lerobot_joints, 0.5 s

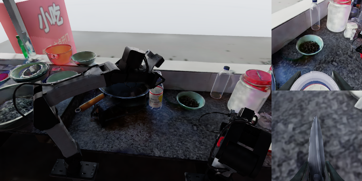R joints -34 64 27 -16 -9 -12, 246 -443 72, 58 -19 -79, -32 -95 0, 20. L joints -56 84 90 -29 -4 -1, 264 -57 379, 57 -72 -39, -78 -62 -1, 37. Camera -328 -14 751, 79 8 -60, 11 -99 0
{"right_j1.pos": -34.0, "right_j2.pos": 64.1, "right_j3.pos": 26.7, "right_j4.pos": -16.0, "right_j5.pos": -9.3, "right_j6.pos": -12.3, "right_grip.pos": 21, "left_j1.pos": -55.7, "left_j2.pos": 83.8, "left_j3.pos": 89.6, "left_j4.pos": -28.8, "left_j5.pos": -3.8, "left_j6.pos": -1.4, "left_grip.pos": 38}

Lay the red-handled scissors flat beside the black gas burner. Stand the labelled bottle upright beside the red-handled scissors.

{"right_j1.pos": -9.7, "right_j2.pos": 40.4, "right_j3.pos": 18.8, "right_j4.pos": -30.2, "right_j5.pos": -16.8, "right_j6.pos": -17.2, "right_grip.pos": 0, "left_j1.pos": -42.8, "left_j2.pos": 70.3, "left_j3.pos": 102.5, "left_j4.pos": -58.5, "left_j5.pos": -6.2, "left_j6.pos": -2.9, "left_grip.pos": 26}
